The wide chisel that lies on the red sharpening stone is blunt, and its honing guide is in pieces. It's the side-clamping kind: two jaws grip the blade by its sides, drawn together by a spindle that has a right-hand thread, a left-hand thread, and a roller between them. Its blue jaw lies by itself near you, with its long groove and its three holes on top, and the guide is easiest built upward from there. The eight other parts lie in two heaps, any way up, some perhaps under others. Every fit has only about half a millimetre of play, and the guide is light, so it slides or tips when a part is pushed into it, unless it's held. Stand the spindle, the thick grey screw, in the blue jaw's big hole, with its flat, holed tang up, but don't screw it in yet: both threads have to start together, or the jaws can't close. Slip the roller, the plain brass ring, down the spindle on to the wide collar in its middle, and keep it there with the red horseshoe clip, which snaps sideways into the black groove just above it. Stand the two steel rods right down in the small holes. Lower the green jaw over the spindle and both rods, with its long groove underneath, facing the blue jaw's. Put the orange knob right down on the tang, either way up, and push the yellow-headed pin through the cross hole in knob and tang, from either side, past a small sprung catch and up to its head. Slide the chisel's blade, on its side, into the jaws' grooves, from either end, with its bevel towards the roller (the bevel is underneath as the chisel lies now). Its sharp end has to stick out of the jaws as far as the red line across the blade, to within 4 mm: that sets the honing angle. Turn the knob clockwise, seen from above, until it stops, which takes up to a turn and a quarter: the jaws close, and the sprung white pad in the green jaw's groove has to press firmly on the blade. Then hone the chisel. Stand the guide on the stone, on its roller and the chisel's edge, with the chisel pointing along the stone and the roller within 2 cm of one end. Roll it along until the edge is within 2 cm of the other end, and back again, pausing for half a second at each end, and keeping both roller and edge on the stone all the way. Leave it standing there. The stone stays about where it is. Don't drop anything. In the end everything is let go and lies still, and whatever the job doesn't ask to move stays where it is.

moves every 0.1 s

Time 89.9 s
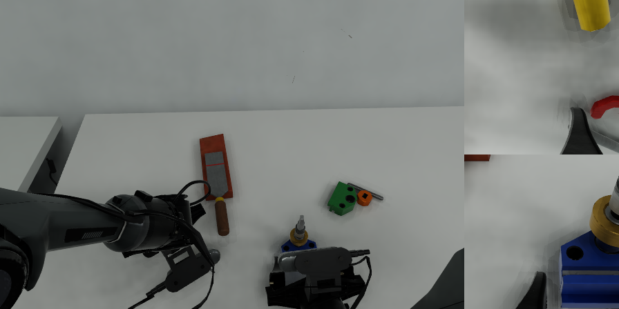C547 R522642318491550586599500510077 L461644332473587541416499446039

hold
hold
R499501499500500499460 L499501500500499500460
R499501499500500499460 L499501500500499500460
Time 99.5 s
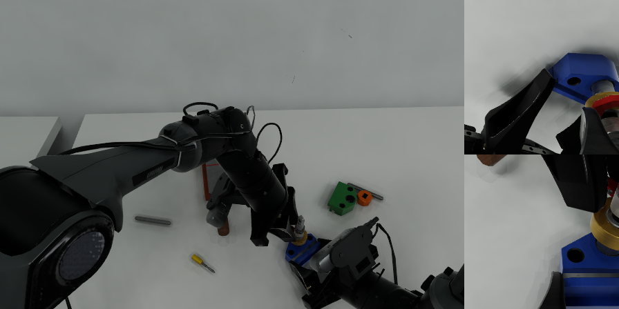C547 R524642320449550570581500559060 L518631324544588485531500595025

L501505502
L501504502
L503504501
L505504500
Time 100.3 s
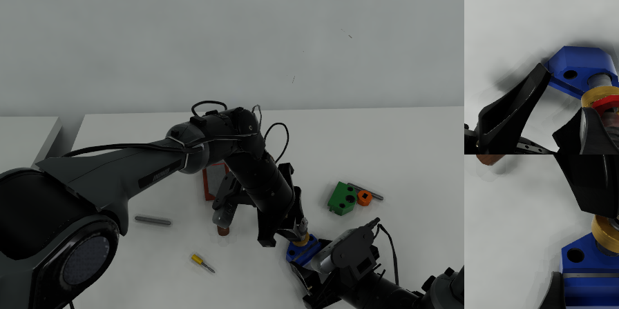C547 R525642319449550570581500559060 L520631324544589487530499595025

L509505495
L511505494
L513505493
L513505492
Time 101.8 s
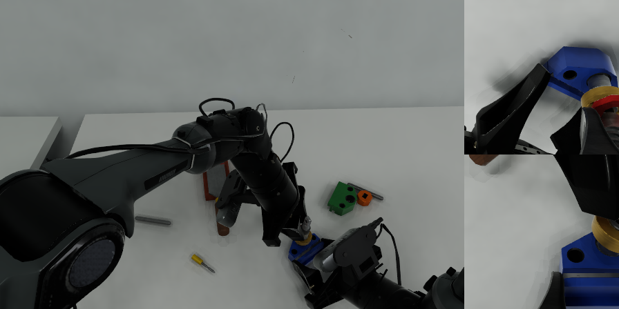C547 R526642320450550571582500558060 L522631325542590488530498595025

R497500499 L503504496
R497500499 L503505495
R498500499 L503504495
R498500499 L503505495
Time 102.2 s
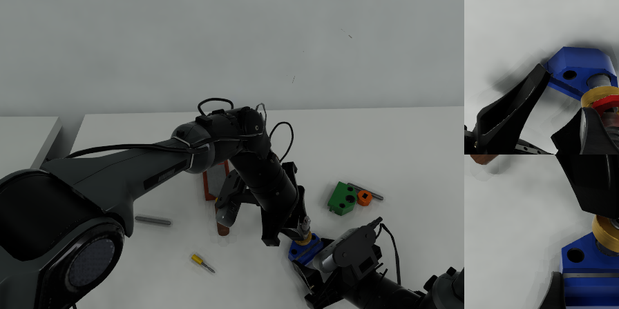C547 R526642320450550571581499558060 L521631325542590488530498595025

R498500499 L503505495
R498500499 L503504496
R498500500 L503504496
R498500500 L503504496
R498500500 L500504498
R498500500 L497503499
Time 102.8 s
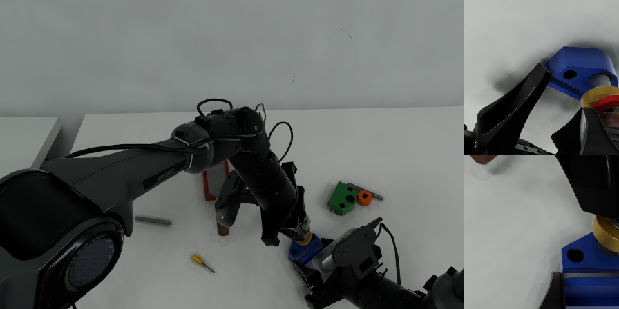C547 R526642320450550571581499558060 L521631325543590488530499595025

R498500500 L495503500
R498500499 L493503501499500500490
L491502503
L489502505501500500490
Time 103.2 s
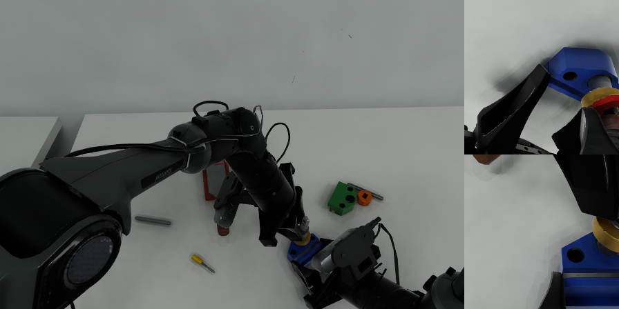C547 R525642319449550570581499559060 L521632324544589487531499595025

L491501505
L492500505
R504500502 L493499506
R504500502 L493499506
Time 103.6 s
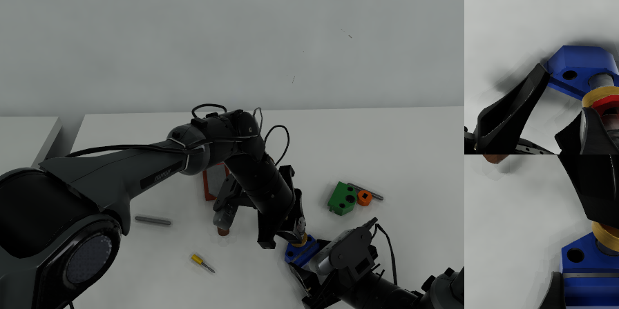C547 R524642319448550569580499560060 L521632324544589486532500595025

R504500502 L493499506
R504500502 L493499506
R503500502 L494499505
R503500501 L495499504
R503500501 L496499503
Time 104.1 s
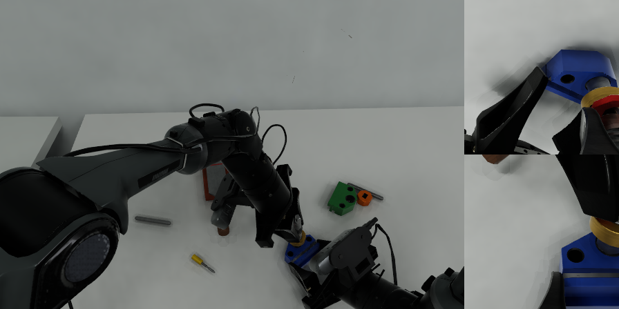C547 R524642319448550569580499560060 L520632324544589486531499595025

R502500501 L497499503
R502500501 L499499501
R502500501
R502500501
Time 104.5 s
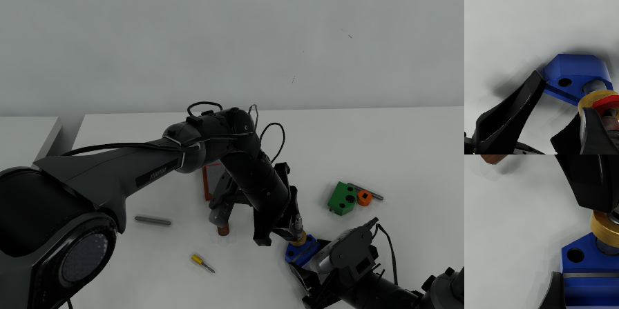C547 R524642319449550569580500560060 L519632325544589487531499595025

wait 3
L497500501
L494500502
L492500502501500501490
L493501501
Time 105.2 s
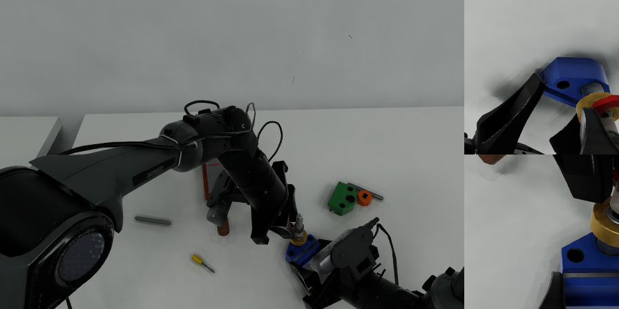C547 R524642319449550570580500559060 L518631326544589488531498595025

L496501500
L498502499
L499502499
L499501499
L499501499
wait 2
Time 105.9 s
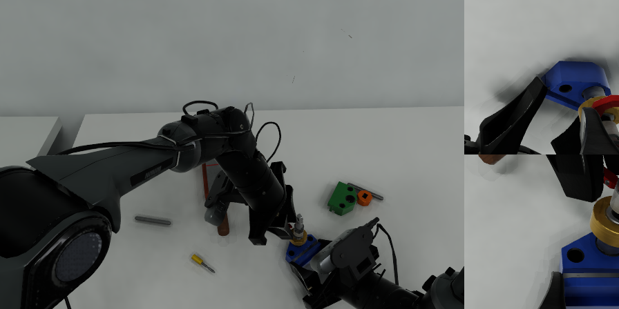C547 R524642319449550570580500559060 L517632325543589488531498595025

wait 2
L501501499
L503501498
L504503497
L504504497
L505504497
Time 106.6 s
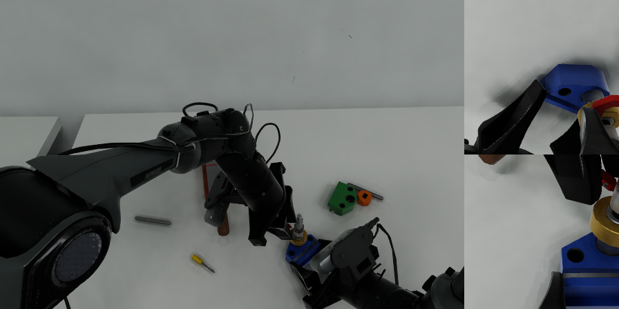C547 R524642319449550570580500559060 L517632326543590489530497595025

L506503497
L508502496
L509502495
L510502495
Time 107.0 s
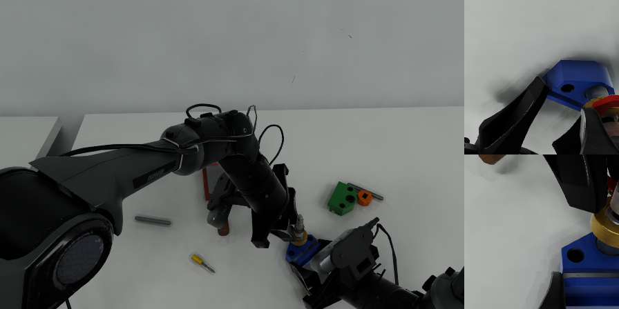C547 R524642319449550570580500559060 L518632325543590489531497595025

L511502496
L512502496
L512502496
L512502496
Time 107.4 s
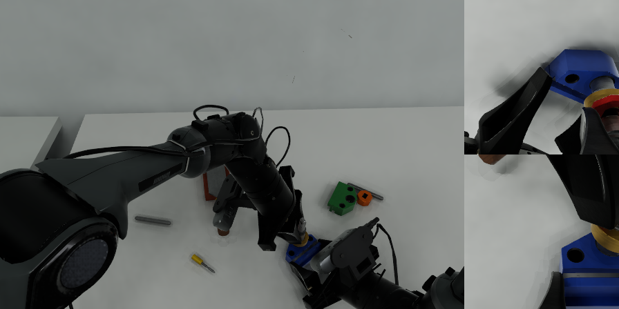C547 R524642319449550570580500559060 L521632323543590489531497595025

L512503496
L512503496
L513502495
L514502493
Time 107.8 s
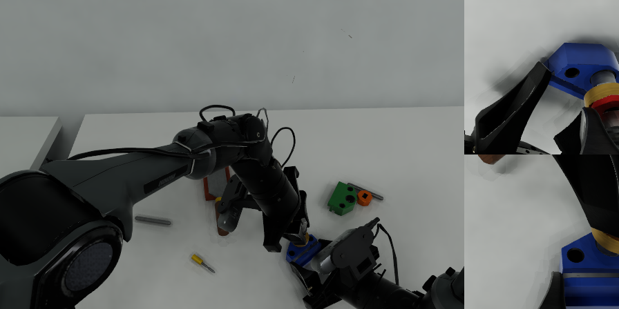C547 R524642319449550570580500559060 L523632323543590489531497595025

L515503493
L512503495
L510502496
L507502496
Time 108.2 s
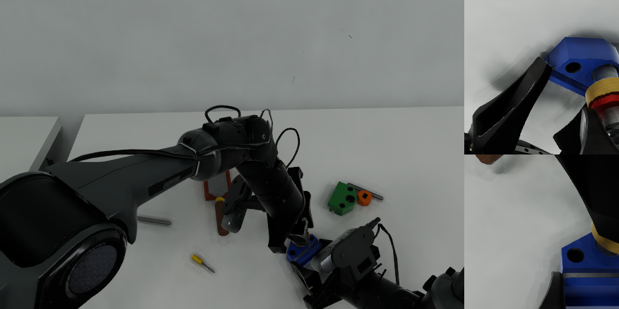C547 R525642319449550570581500559060 L524632323543590490530496595025

L504501497
L501501498
L499501500
L497501502
L497500502
L498500501
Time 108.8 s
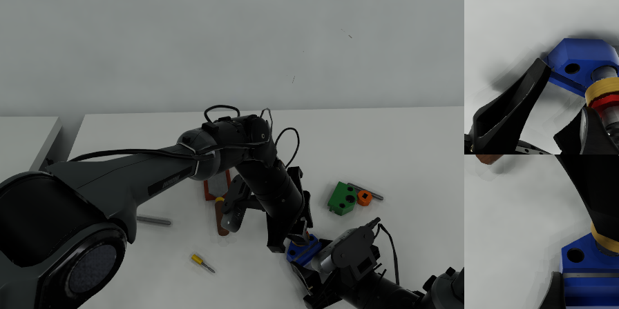C547 R525642319449550570581500559060 L523632323543590490531496595025

hold
hold
hold
hold
hold
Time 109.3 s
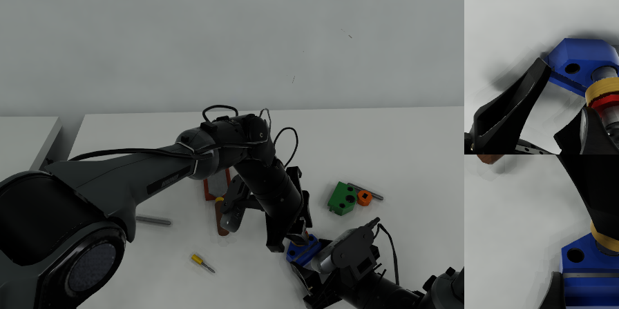C547 R525642319449550570581499559060 L523632323543590489531497595025

hold
hold
hold
L500501501499500500514
L500501500500500500511
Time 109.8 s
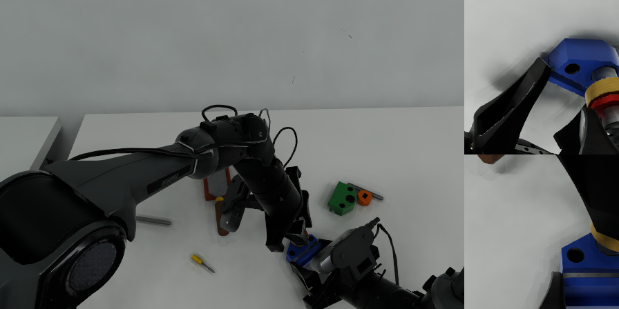C547 R525642319449550570580499559060 L523632323543589489530497595030

L500501500500500500509
L502501498
L502500498
L502500498
L502500499
hold
L488495502
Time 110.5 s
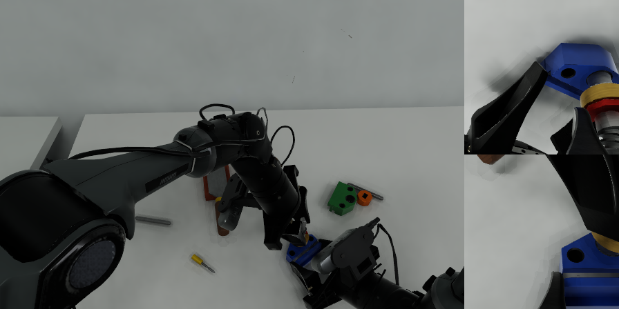C547 R525642319449550570581500559060 L522632324543590489530497595035

L474489506
L462487505503503500500
L455486504506505499500
L466489501505505499500
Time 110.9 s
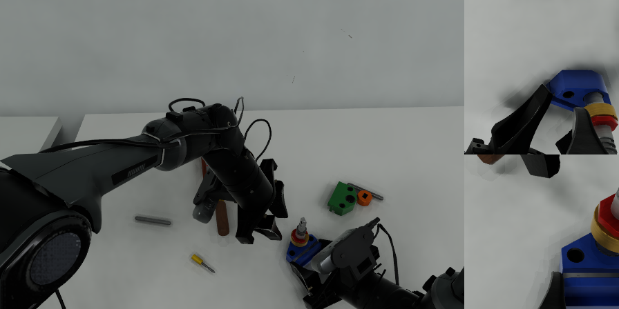C547 R525642319449550570581500559060 L511629325543590490534494594035

R499500500500505501490 L467492497509508498500
R497501499499510501490 L464493494512510498500
R498501499499512501490 L468494494513509498500
R498500499500513500490 L466493496515509498500
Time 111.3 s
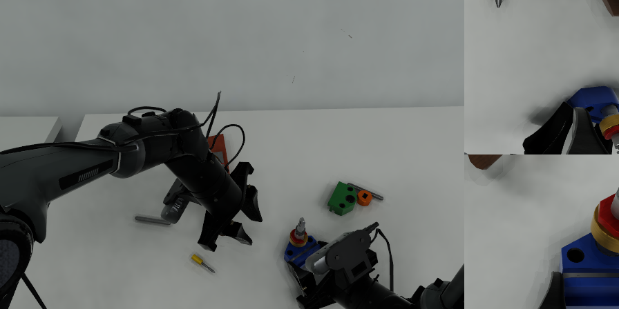C547 R524642319455550574585500552060 L500627323543590495543485589035

R499500499500515500490 L463493496517510499500
R500500500500513500490 L469494497515509499500
R500500500500514500490 L467494497516509500500
R499500500500515500490 L464493496518509501500
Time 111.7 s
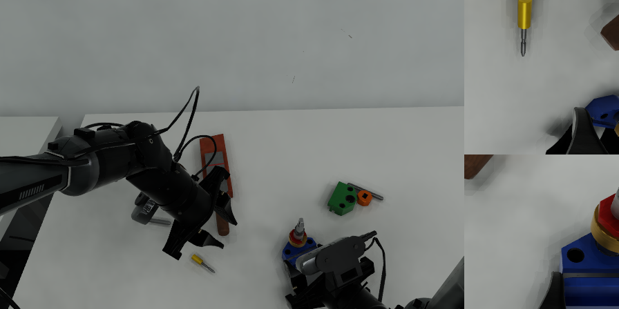C547 R523642318466550579592501539060 L489626321543590505553470580035

R500500500500512500490 L470494497515507501500
R500500500500513500490 L468494497516508503500
R499500499500514500490 L464494496518508504500
R500500500500512500490 L471495497515506503500
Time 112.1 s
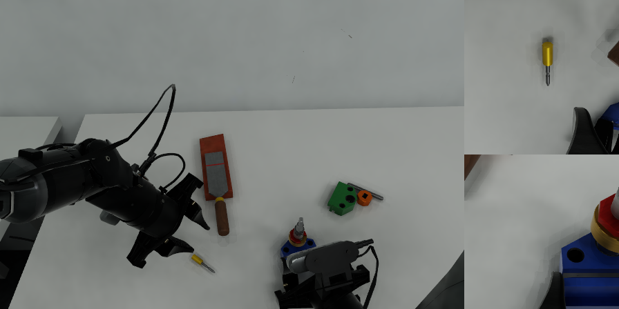C547 R522642318478550584597501525060 L478624319542589516561459568035

R500500499500513500490 L469495497516507505500
R499500499500515500490 L465495496518508506500
R499500499500512499490 L472496497514506505500
R500500499500507499514 L470495497515505507500
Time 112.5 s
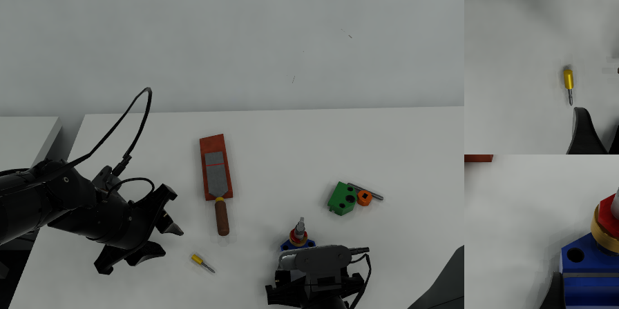C547 R521642318490550586599501511060 L469623317539588527569453555035

R501500499500502499511 L466494496517506509500
R501500499500500500509 L459494494520507512500
L456495495521508514500
R501487492 L456494495520507516500
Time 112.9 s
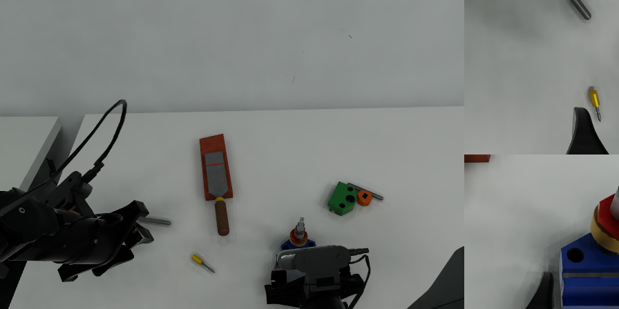C547 R521642318491550586599501510070 L456622315531586541579452539035

R502474485 L457494495520506517500
R499462488498498499500 L462494496517505516500
R498458495497498499500 L466495496514504515500
R495458500495497499500 L469495497512503514500
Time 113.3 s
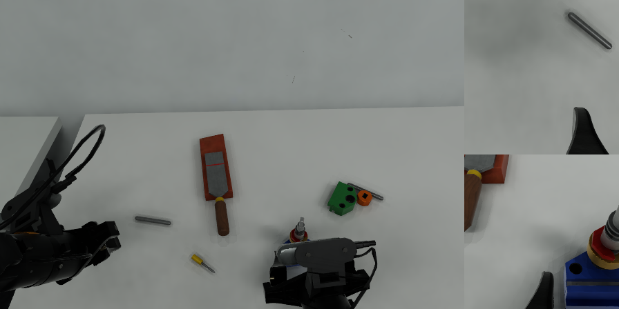C547 R520630315489552585599501512070 L445620313520581554588461526035

R495471502497497499500 L479497498508502510500
R491471505496495500500 L479497498507501510500
R487469507495493501500 L477497497508501511500
R482462509494491502500 L472496496509501514500
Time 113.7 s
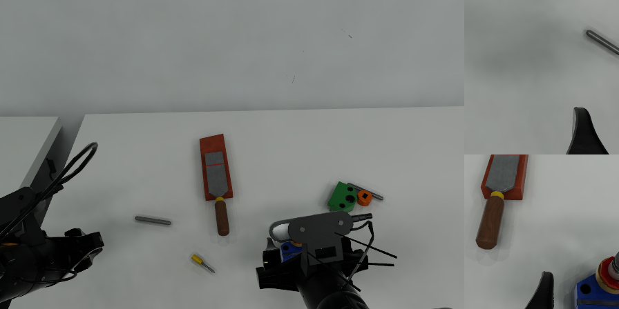C547 R516621316484556581598502518070 L438619312513579560593470520035

R475465512496486504460 L468496495509502517500
R470469514497482505460 L465495495509502519500
R474479511498484505466 L471496496507501516500
R471484512498481504486 L469496495506501518500
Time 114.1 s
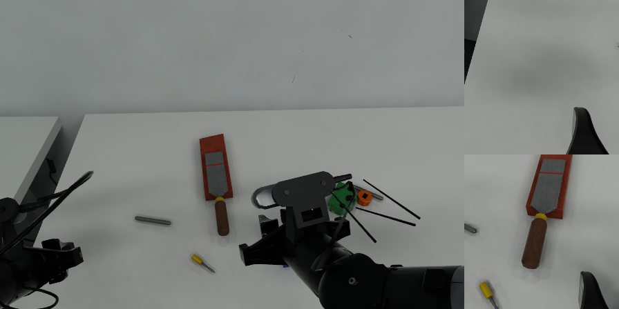C547 R508613320469559575594509532025 L429618311501575567598486515035

R468488513498479504500 L465495494505501521500
R464490515497475503500 L472496495504500516500
R461495515497473502500 L484497497502501510500
R461499514496473499500 L493499498501500504500
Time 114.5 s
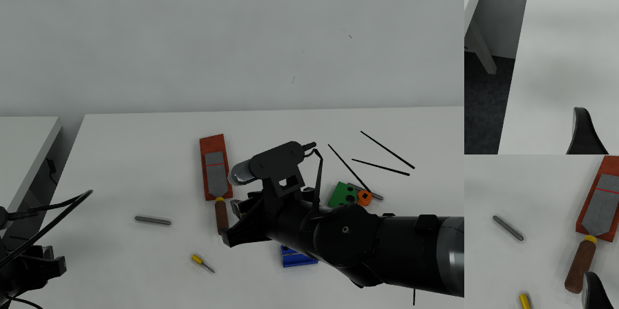C547 R496610326449559562583514555023 L422617310491572569599500513035

R463500513496473497500 L496499499
R464500513497474495500 L497499499
R465499513498474493500 L497499499
R466502513499475491500 L498499499
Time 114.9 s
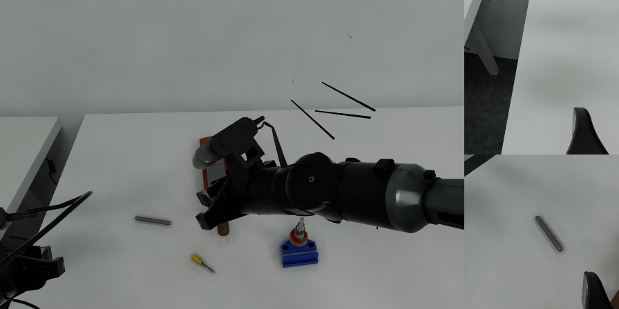C547 R483610330435563543564514576023 L421617310490571569599500514035

R468505513500475490500
R472515514502476489500
R474522514503476488500
R479532512504480491500
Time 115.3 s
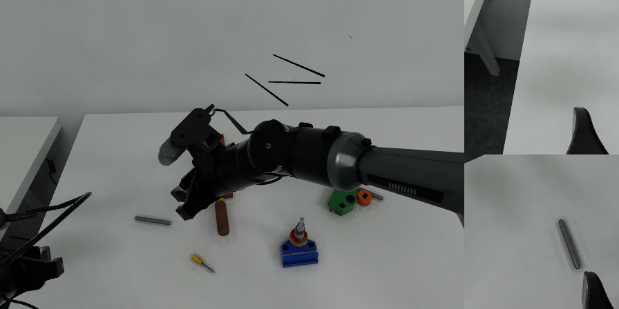C547 R472615335433570526543507590023 L421617310490571570599501514035

R484538509504483493500
R488538508504486496500
R492525506502490498500
R494519505502493500500
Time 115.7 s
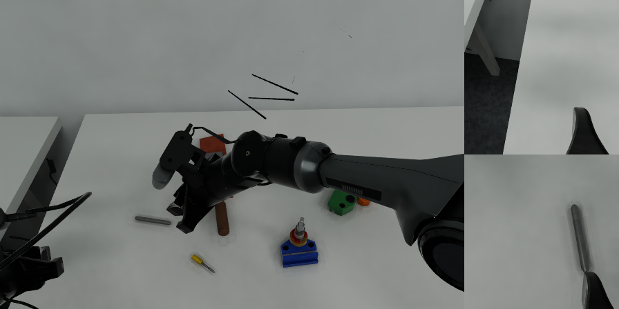C547 R468627337434573518529502596023 L421617310490571570599501514035

R495515505501495501500
R495515505501495501500
R497515505501496501500
R498512505501497501500
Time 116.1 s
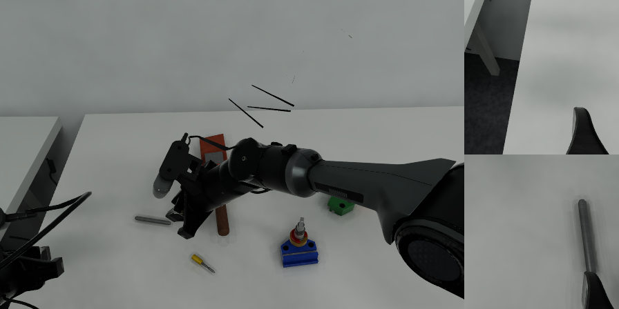C547 R466633337433572516524501597023 L421617310490571570599501514035

R498508504
R498506504501498501500
R499505505
R499505505501498501500
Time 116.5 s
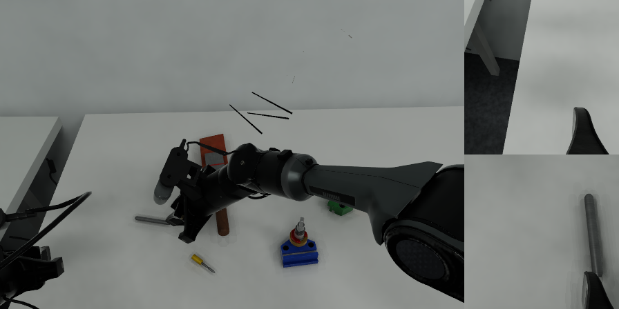C547 R465637337432572514521500598023 L421617310490571570599500514035

R499505505
R500502504
R501500503
R501498503
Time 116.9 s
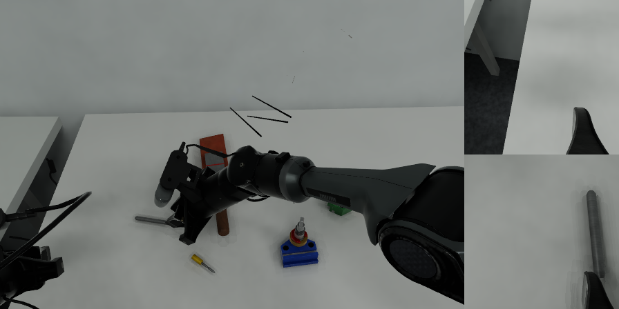C547 R465639338432572514520500598023 L421617310490571570599500514035

R501497504
R501497504
R501497503
R501498502
